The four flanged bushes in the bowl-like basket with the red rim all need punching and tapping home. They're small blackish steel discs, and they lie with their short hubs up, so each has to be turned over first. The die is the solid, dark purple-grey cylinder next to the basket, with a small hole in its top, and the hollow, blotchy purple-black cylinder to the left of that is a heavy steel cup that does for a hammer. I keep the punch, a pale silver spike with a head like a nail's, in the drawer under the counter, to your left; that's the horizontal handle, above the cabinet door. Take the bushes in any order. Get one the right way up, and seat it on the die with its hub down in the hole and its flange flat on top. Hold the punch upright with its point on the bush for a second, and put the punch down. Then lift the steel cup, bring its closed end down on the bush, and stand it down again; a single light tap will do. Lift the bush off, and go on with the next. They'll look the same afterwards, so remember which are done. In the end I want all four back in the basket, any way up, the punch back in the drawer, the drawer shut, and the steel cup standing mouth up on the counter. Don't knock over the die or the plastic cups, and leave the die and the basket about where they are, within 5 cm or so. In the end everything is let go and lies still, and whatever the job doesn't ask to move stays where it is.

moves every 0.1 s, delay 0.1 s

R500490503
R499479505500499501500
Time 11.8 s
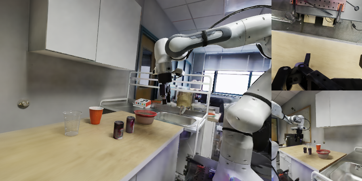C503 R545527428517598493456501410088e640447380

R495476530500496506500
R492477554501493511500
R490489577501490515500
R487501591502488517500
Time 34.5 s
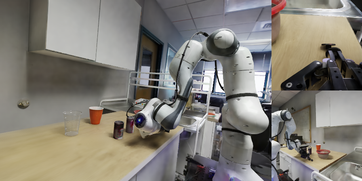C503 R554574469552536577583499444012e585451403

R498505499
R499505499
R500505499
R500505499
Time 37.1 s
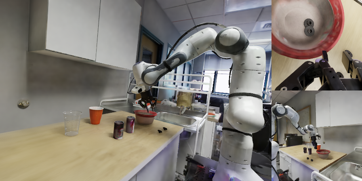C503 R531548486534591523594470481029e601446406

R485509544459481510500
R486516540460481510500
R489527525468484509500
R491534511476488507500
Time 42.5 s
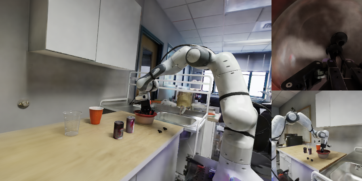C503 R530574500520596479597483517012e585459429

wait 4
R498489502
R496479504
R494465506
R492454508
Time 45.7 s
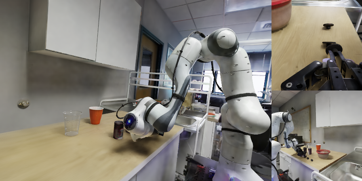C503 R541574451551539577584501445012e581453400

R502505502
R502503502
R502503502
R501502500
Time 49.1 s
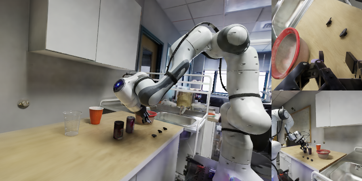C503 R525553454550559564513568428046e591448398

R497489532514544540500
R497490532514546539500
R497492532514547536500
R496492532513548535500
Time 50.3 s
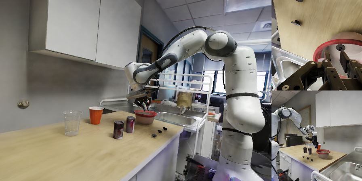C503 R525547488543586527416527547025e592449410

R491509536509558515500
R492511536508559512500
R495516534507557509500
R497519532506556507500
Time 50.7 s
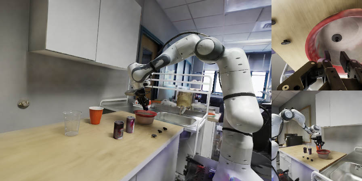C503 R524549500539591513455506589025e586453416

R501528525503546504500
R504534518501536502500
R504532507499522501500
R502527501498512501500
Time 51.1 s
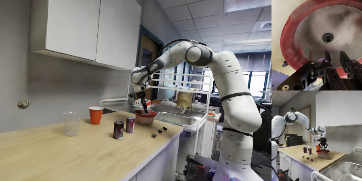C503 R527557508537593502498499600025e581459423

R497517497498506501500
R495508495498503502500
R495504495498502502500
R495502494497502502500
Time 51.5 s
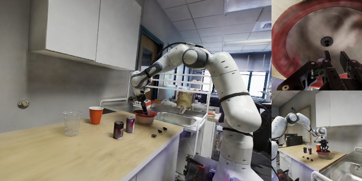C503 R528562509538592500505498600025e579461425

R496502494497502502500
R496502494497501502500
R497502495
R498501497
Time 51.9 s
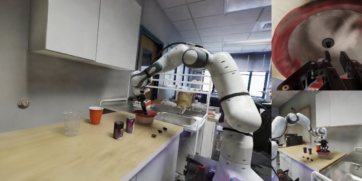C503 R527562509537593499506499600025e579461425

R499501498
hold
hold
hold
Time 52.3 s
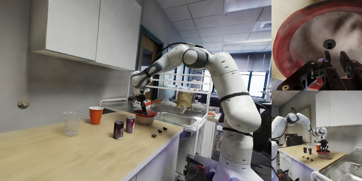C503 R527563508536593498506500600025e579461425

hold
hold
R505507499
R508516498
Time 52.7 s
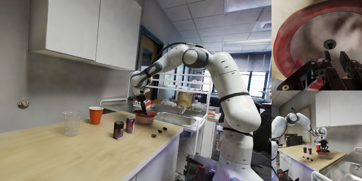C503 R527563508536593498506500600025e579461425

R511524498
R513530498
R512528499
R510523499
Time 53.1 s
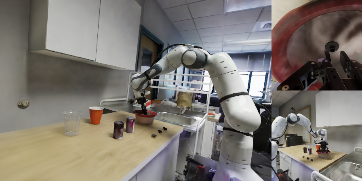C503 R529569507537593496507501600025e578462426

R509518499
R507514499
R506510499
R504506500
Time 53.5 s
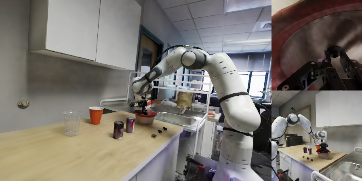C503 R531574507538593496507502600025e578462427

R503504501
R503503501
R503502501
R503502501
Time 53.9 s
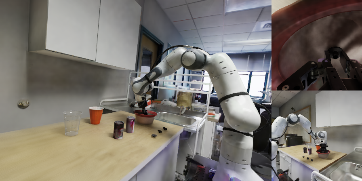C503 R531575507537593496506502600025e578462427

R503501500501500501474
R503501499500500501474
R503501497500500501477
R502501496500500500487
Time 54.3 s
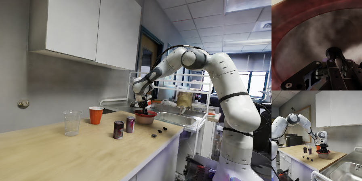C503 R532575508536593497506501600012e578462427

R501501496499500500488
R501501496499500500488
R501501496499500500488
R501501497
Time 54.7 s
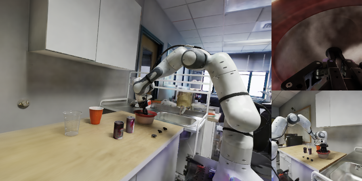C503 R532575508536593497506501600012e579462427

R500501497
R500501498
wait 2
R495490499
R491479500
R485464500
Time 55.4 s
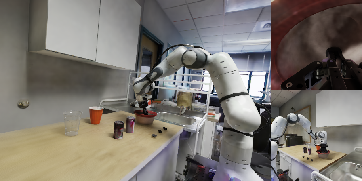C503 R532575507536593497506501600012e579461426

R481448503
R480441498499488499490
R481440493498477498490
R487449482496462495490
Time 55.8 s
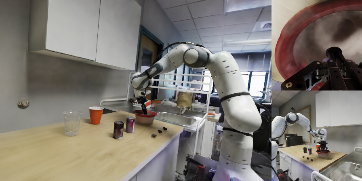C503 R527565505535594497500503600012e580459424

R494457476495451492490
R499466470493445489490
R504472467492443488490
R507475466492442485490
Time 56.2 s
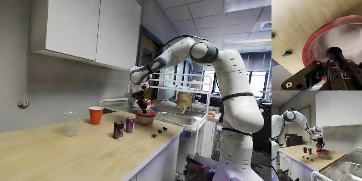C503 R523555497538592508454512588012e583455417

R509476467492442484490
R509477468491443482490
R508478469491443481490
R508479471490444478490
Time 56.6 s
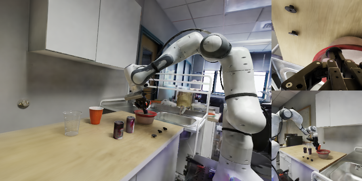C503 R523551485543588522416531544012e589450410

R507480471490445476490
R507480472490446474490
R506480472490447472490
R506480473490449470490
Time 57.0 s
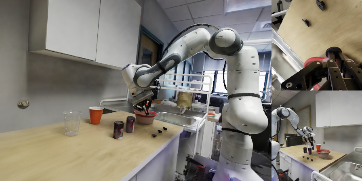C503 R524550473546581535416553487012e594448404

R505481473490450468490
R504482474489452466490
R503483475489453465490
R502484475489455463490
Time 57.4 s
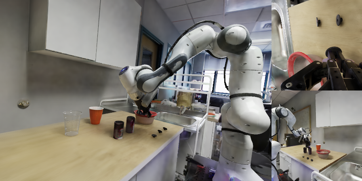C503 R526550461549573548456568441012e596447400

R501485475489456462490
R499487475489457460490
R497490475489459459490
R495495475488461457490
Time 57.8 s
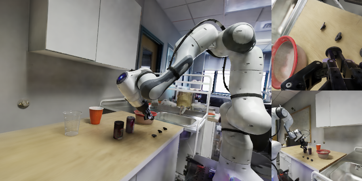C503 R529551449551562559516561422012e595447397

R493500475488463455490
R491509476488466454490
R489517476489468454490
R487527482492475463490
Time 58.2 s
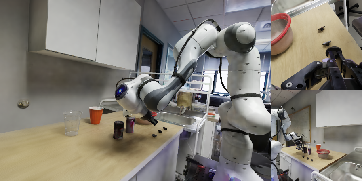C503 R532555438552550569567527430012e590448394

R485535488495482472490
R484533498499489484490
R482529504502494492490
R479521506503497498490
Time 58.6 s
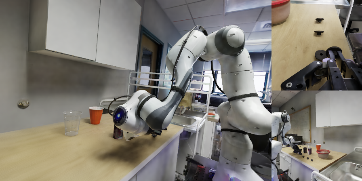C503 R534568432553541574582498443012e579453393

R476515506503498502490
R474511506503498504490
R474509506504499505490
R475504507504499505490
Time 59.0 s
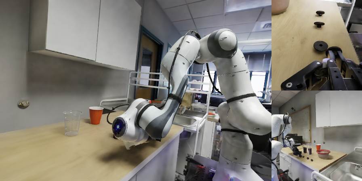C503 R534574432553539575583494444012e574456394

R476503506504499506490
R476503506504499506490
R476503506503499506490
R476503505503499506490
R476503505503500505490
R479503504502500504490
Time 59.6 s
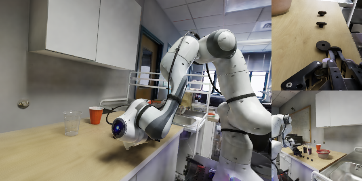C503 R533574433552539576583496445012e573457394

R485503503501500503490
R492503502
R497503501
R500503500
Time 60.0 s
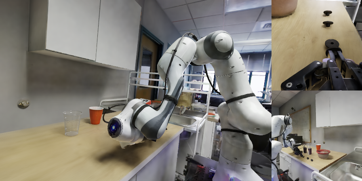C503 R528574434551538577584499445012e571458394

R500503500
R500503500
R495503491
R490503483
R484502473
R481501464
R481499459500501499534
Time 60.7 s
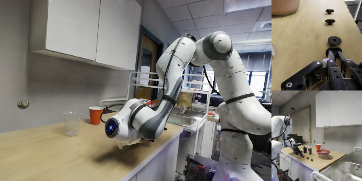C503 R524574432550539578584500446012e569460393

R482496457499502499534
R486489461499503499533
R489480467500503498524
R494469475500503498515
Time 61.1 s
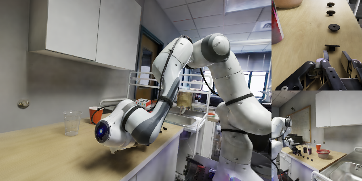C503 R517575422548540578585501447035e565463391

R498461481501503498506
R510454497493503502500
R520449511485502506500
R534452530475501512500
